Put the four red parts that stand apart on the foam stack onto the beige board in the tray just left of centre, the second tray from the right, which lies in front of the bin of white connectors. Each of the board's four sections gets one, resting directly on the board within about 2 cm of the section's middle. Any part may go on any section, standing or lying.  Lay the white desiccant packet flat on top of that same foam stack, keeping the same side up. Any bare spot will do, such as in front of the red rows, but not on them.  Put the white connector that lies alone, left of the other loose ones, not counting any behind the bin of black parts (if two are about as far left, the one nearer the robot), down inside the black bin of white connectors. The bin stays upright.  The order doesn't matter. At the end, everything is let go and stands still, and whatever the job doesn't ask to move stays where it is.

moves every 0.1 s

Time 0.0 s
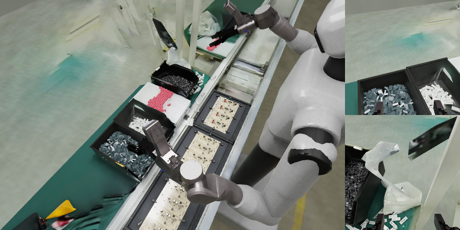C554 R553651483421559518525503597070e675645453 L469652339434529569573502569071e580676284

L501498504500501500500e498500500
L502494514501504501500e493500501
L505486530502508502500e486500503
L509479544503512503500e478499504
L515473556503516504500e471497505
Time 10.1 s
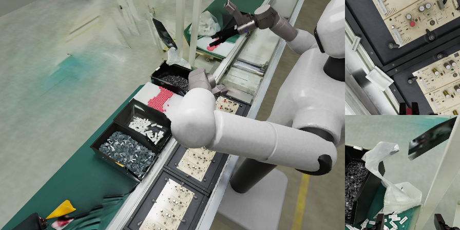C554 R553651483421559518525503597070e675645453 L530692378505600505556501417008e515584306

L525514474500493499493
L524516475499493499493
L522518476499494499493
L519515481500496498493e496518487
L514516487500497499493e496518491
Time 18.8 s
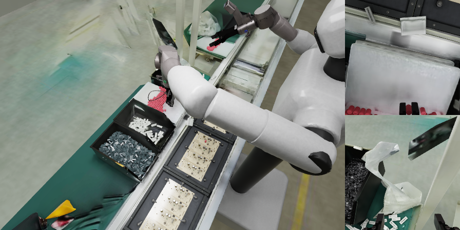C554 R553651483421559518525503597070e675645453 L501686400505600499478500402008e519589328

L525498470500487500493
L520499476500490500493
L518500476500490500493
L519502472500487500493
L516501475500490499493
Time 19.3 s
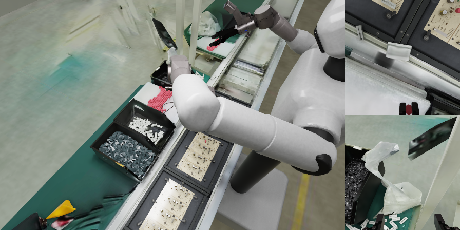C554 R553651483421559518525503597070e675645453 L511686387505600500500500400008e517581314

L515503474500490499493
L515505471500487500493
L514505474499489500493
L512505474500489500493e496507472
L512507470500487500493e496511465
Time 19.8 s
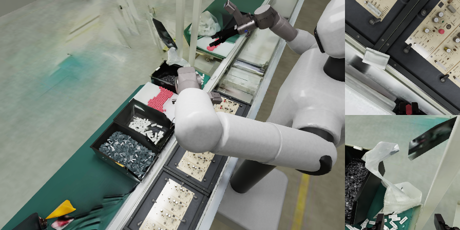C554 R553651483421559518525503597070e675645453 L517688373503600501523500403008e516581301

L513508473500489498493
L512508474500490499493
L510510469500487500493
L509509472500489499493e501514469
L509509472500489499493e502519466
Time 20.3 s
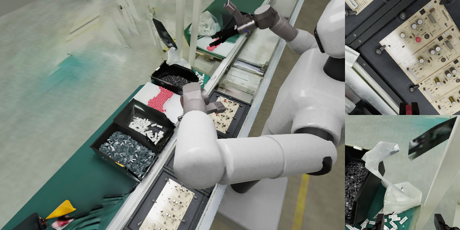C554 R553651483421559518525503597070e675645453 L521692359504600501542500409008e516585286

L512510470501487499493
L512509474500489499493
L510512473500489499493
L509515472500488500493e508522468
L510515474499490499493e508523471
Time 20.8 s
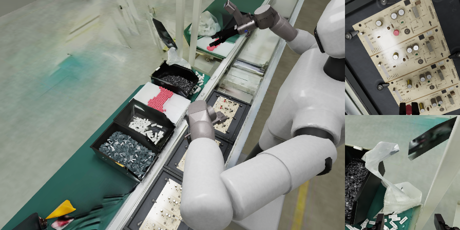C554 R553651483421559518525503597070e675645453 L525698345503600502561500421008e519593271

L511516483500493498493
L506517488500495499493
L505516489500496499493
L504511492e503513491
L503510496e501514495
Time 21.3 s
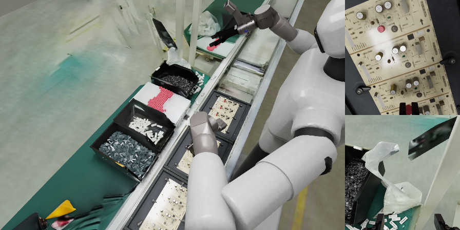C554 R553651483421559518525503597070e675645453 L527704340503600503566500425008e521599266

L503510499
L500510499
L499509500
L500508500
L501508499
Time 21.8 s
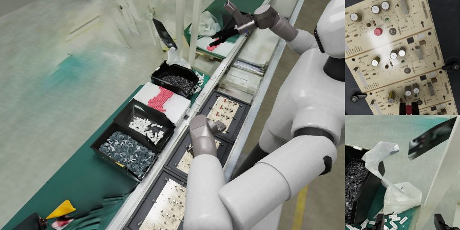C554 R553651483421559518525503597070e675645453 L528708340504600503567500425008e521602266

L500508499
L500506499e500509499
L500503500500500500514e501508498
L501502500500499500513
L500501500500499500511
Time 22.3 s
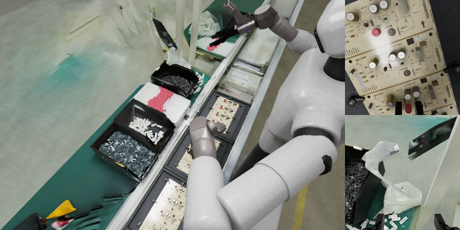C554 R553651483421559518525503597070e675645453 L528710340504600503567500426019e521604266

hold
hold
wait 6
L500488500
L500475500
L495467514500506501500
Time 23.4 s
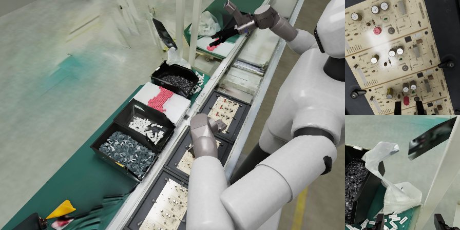C554 R553651483421559518525503597070e675645453 L528704340505600502566499425020e521602266

L491465526500510501500
L488472534500512501500
L487480534499512501500
L488485532499512501500
L489486533499512501500
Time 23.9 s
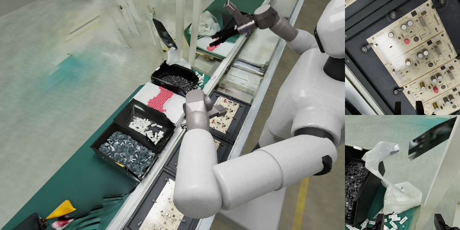C554 R553651483421559518525503597070e675645453 L523693356505600500549498413020e516596279

L489487534499512500500
L489488533500512500500e495482537
L488488532499512501500e498480537
L485488531498512502500
L487490530499511501500
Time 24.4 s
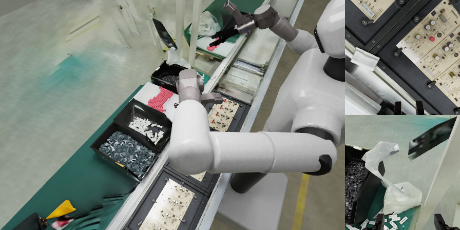C554 R553651483421559518525503597070e675645453 L518687372505600497528496404020e514589297

L485491530500512501500
L482493530499513500500e504487537
L483495527499511500500e506485536
L475495524498511502500
L473497524498512501500
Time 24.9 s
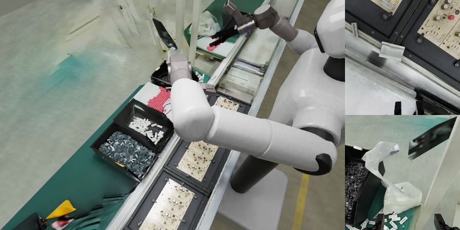C554 R553651483421559518525503597070e675645453 L509684386505600495506495400020e515586313

L476499522499510501500
L479501517499509501500e508497528
L481502513499508500500e509495526
L479500510499506502500
L483500508499505501500
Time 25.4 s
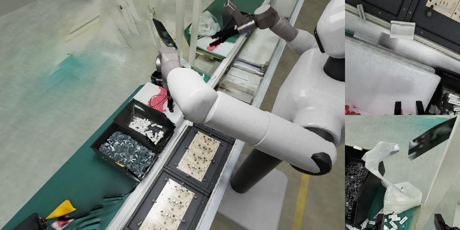C554 R553651483421559518525503597070e675645453 L499684394504600493491494401020e518587325

L491502505499503500500
L493502504499502501500
L493501504499503501500e504499510
L494501504500503500500e504499510
L492500503500502501500
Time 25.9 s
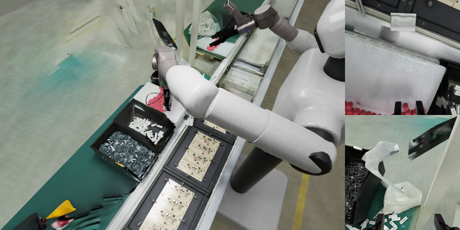C554 R553651483421559518525503597070e675645453 L496685396504600493486494401020e519589329

L492500503499502501500
L494501503499503500500
L495502502
L497501500
hold
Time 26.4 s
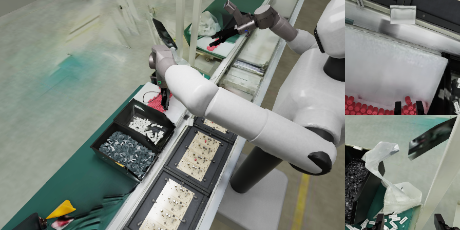C554 R553651483421559518525503597070e675645453 L494685398504600493483493402020e520590332

hold
hold
L500508499
L501516499
L500517499
L498514499
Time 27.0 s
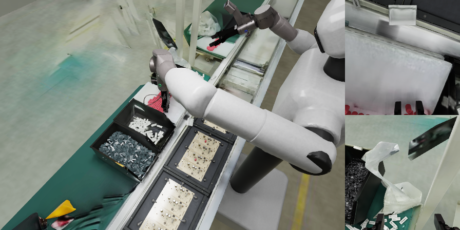C554 R553651483421559518525503597070e675645453 L494690397504600492483493402020e520592332

L497509500
L498507500
L498503501500500501495
L499501500500500501495
L500501500499500500494
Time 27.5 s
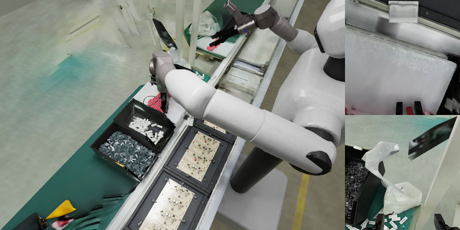C554 R553651483421559518525503597070e675645453 L493692397503600492483493402016e520594333

L500501499499500500494
L500501500500500500495
L500500500500500500495
L499500500500500500495
L499500499500500500495
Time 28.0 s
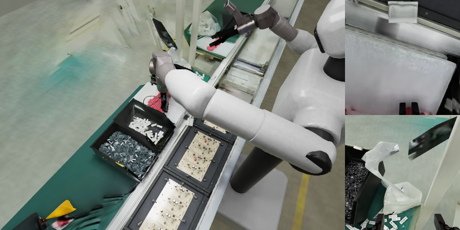C554 R553651483421559518525503597070e675645453 L493692397503600492483492402008e520594333

L500500499500500500495
L500500499500500500495
L499500500500500500507
L500495500
L501490500
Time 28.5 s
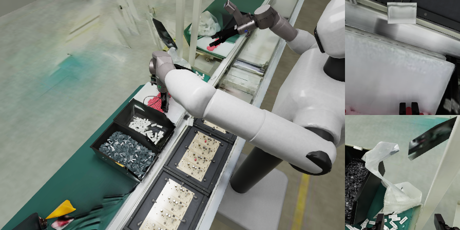C554 R553651483421559518525503597070e675645453 L493691397504600491483492402008e520594333

L502484501
L502481501
L501487501
L500495501
hold
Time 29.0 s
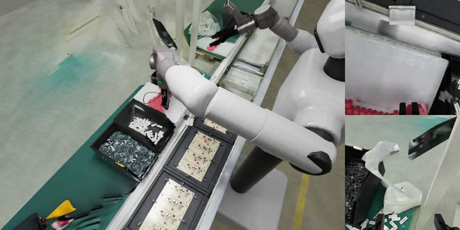C554 R553651483421559518525503597070e675645453 L494686397504600492483492402008e520590331

hold
L513498495501495501490
L527498490501489501493
L534498484501488500494
L533499482501487500494
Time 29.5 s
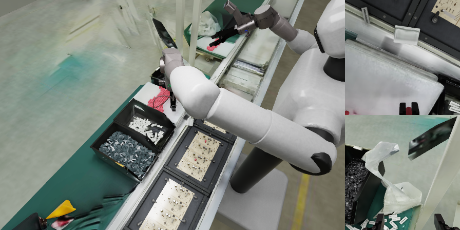C554 R553651483421559518525503597070e675645453 L504686393504600494499494400008e519584325

L526499485500490500494
L524501483500490500494
L526503480501487500494
L521503482501490500494
L519505480501491500494
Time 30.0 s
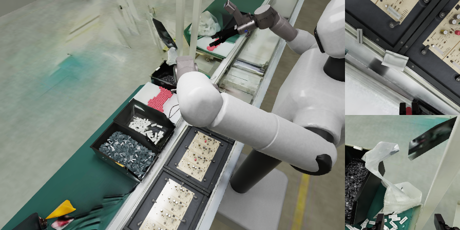C554 R553651483421559518525503597070e675645453 L516687385504600496520495402008e518580315

L521507475501487500494
L518506477500490500494e494506475
L516507476501490500494e493510472
L518510473502487499494
L517510474501490499494
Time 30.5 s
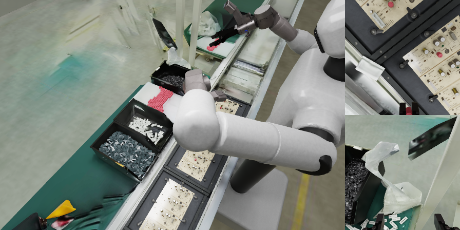C554 R553651483421559518525503597070e675645453 L525691372504600499541498409008e516582302

L515510474500490500494
L516512471501488500494
L515511473501489499494e497519469
L515514473500489499494e497524470
L516516475501489499494
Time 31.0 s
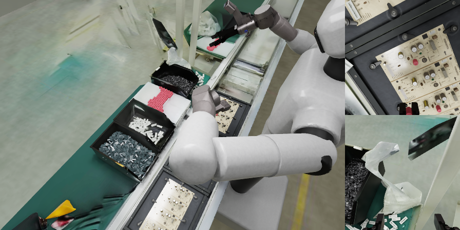C554 R553651483421559518525503597070e675645453 L531696359503600502559499419008e515588290

L514515479501492499494
L510516484500494499494
L507517488500496499494
L507517490500497499494
L504512493e499515493
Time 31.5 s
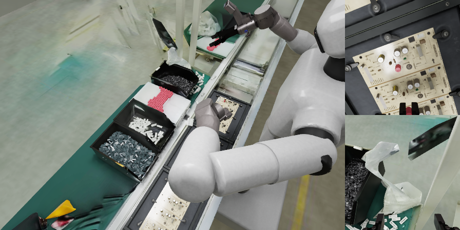C554 R553651483421559518525503597070e675645453 L535704353503600503566500425008e515595284

L503510496e499514495
L503509499
L500509500
L499508500
L500507500
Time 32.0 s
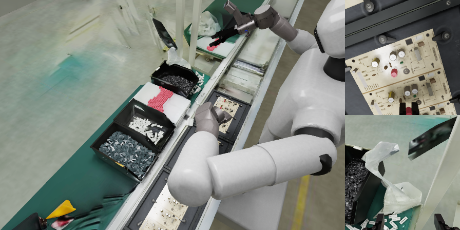C554 R553651483421559518525503597070e675645453 L535708352504600503566500425008e514599283

L500508500
L499508500
L499506499
L500503500500499500514e500507498
L500502500500499500509e500506498
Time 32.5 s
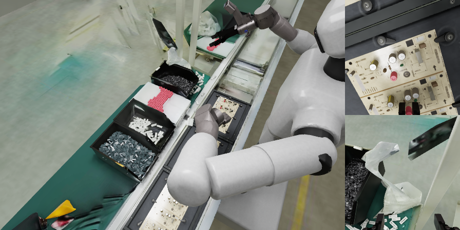C554 R553651483421559518525503597070e675645453 L535710352504600503566500425013e514601284

L500501500500500500506
hold
hold
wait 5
L500487500
L500475501
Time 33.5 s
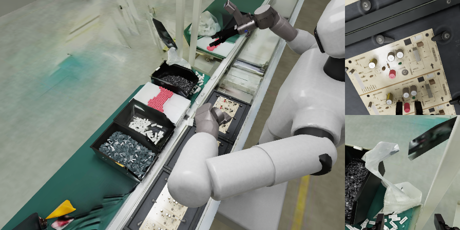C554 R553651483421559518525503597070e675645453 L535707352504600502566499425017e514599284

L494467512499506501500
L488466522497512501500
L482472530496516502500
L481478531496517503500
L488488520498510502500
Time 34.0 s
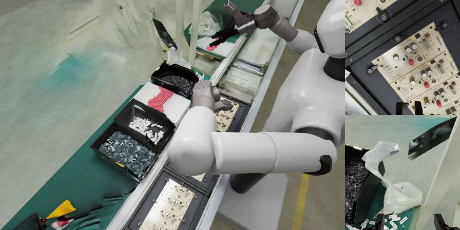C554 R553651483421559518525503597070e675645453 L530694362503600495548494412017e514588296

L489491520498510502500
L487490524496514501500
L483487530495517502500
L482486531495517502500
L482488530495517502500
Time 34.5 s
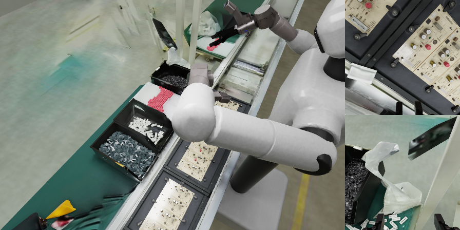C554 R553651483421559518525503597070e675645453 L523689374498599485521486403017e516583312

L481489529496516502500e513485538
L480491526496516501500e515486537
L475492523495517502500
L474495520495517502500
L475498519495516502500
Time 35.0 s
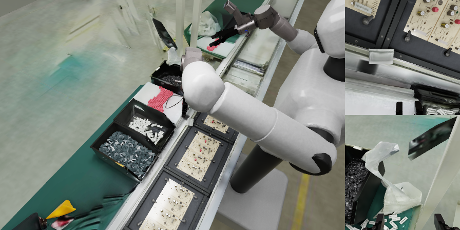C554 R553651483421559518525503597070e675645453 L512684386490597479490478403017e521580327

L473500515495516501500e509506525
L472501513495516501500e509507523
L481501507497509501500
L486503505497507500500
L484504504497509500500
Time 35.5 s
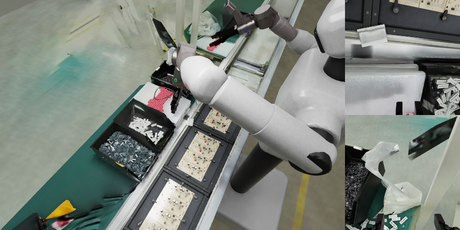C554 R553651483421559518525503597070e675645453 L501684391484595474469470410017e524584336

L483504505497508501500
L487504504498506500500
L490504503499505500500
L492503502499504500500
L494503502499504500500
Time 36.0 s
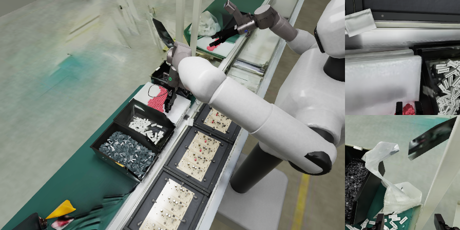C554 R553651483421559518525503597070e675645453 L495685393480594473460467415017e525587339

L495503501499503500500
L495503501499503500500
L494502502499503500500
L496502502499503499500
L498502501
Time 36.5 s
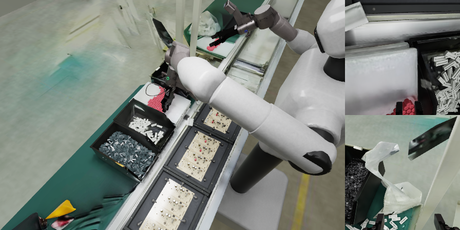C554 R553651483421559518525503597070e675645453 L492686393478594473455465418017e525589340

L500502500
L501502500
L501502500
L501502500
L501502500
L501502500
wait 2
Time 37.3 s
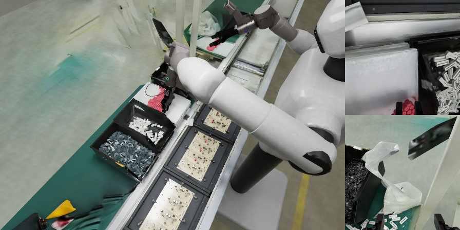C554 R553651483421559518525503597070e675645453 L492686393479594472455466418017e525589340

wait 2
L499505499
L499508497
L499509496
L499506497
L498506498
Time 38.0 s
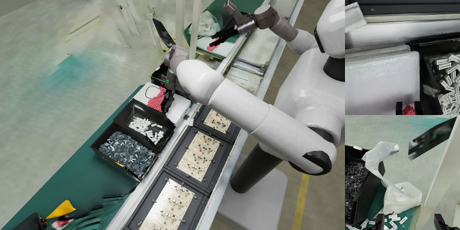C554 R553651483421559518525503597070e675645453 L491689392478594473454466418017e525591340

L496505499
L496505500
L496504501e497509498
L497503501e497509498
hold
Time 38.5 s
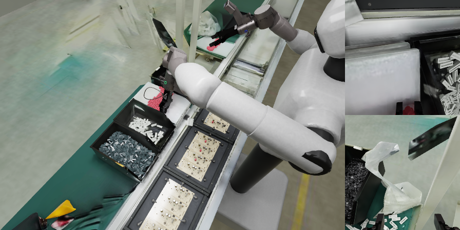C554 R553651483421559518525503597070e675645453 L489691393478594472455465418016e524594340

hold
hold
hold
L500500500500499500495
L500500500500499500495
L500500500500500500495
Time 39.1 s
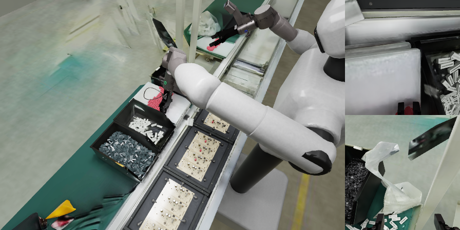C554 R553651483421559518525503597070e675645453 L489691393479594472455466418011e524594340

L500500500500500500495
L500500500500500500495
L500500500500500500495
L500499500500500500495
L500499500500500500495
L502496501500500500507
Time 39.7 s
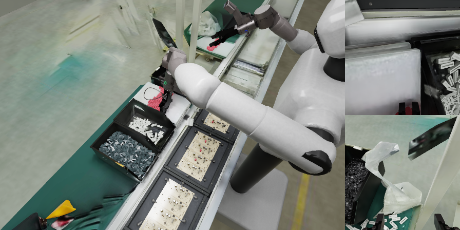C554 R553651483421559518525503597070e675645453 L489691392479594472455465418009e524594340

L504492501
L507485502
L508481503
L504487503
L501495501
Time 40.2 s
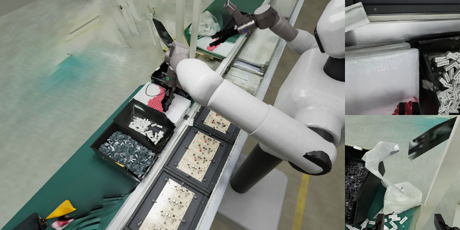C554 R553651483421559518525503597070e675645453 L492686393479594472455466418009e524590340

hold
hold
L499498500
L499498500
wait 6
L514499494501493500500
L528498488502487500500
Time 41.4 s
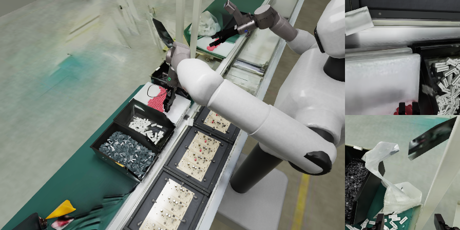C554 R553651483421559518525503597070e675645453 L496686392481594472462467414009e524589338

L533499483502485499500
L532499480502484499500
L519499486501491499500e501484491
L517500484501491499500e501484490
L519502476502485501500
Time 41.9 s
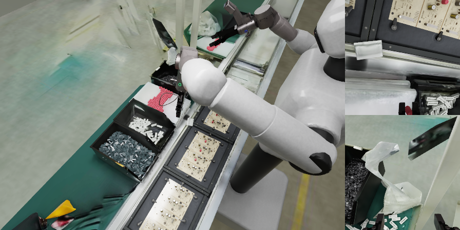C554 R553651483421559518525503597070e675645453 L509686383489595472484471406009e523581331

L514502482501490500500
L512503480501490499500
L514505473502485499500
L510504479501491499500
L507504478501491500500e498492484
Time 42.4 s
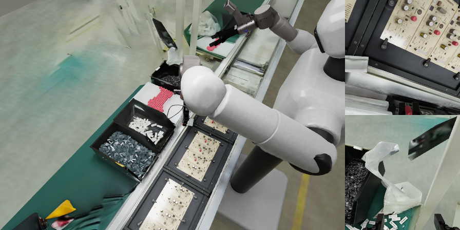C554 R553651483421559518525503597070e675645453 L515687373496596473504473404009e520578321

L507506471502486500500e496493475
L504505474501489500500
L504506475501489499500
L505508470502486499500
L503506473501489499500
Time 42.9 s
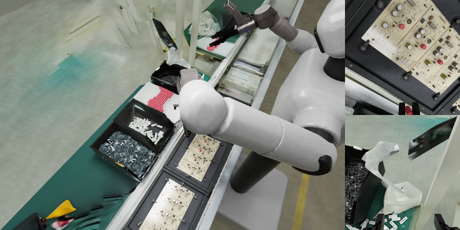C554 R553651483421559518525503597070e675645453 L517690359503597476525476406009e518577308

L504506473501489499500
L504507469502486500500e494513459
L504506474501489499500e494516463
L508508475502489498500
L507509470502486499500
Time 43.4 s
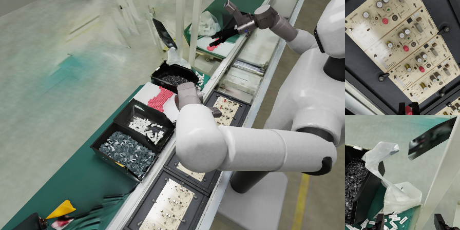C554 R553651483421559518525503597070e675645453 L519693346508598480545479413009e517581292

L505507474501489499500
L504509475502490499500e503520462
L504512471502487499500e505527455
L509512475501488498500
L506514483501493499500
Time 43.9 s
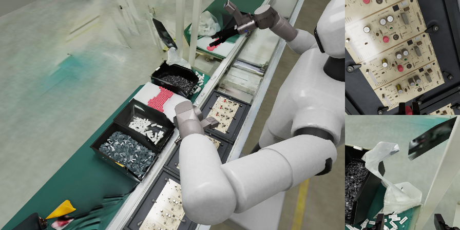C554 R553651483421559518525503597070e675645453 L521698333512598485561481423009e519589274

L504517486501495499500e504520481
L504516486500495499500e504523481
L505511492500496499500
L503510497
L501510500
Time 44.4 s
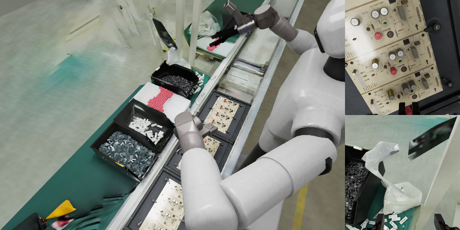C554 R553651483421559518525503597070e675645453 L522704329514598486566481427009e520595269

L500510499e499512498
L500509499e500513496
L502509500
L501508500
L500508500
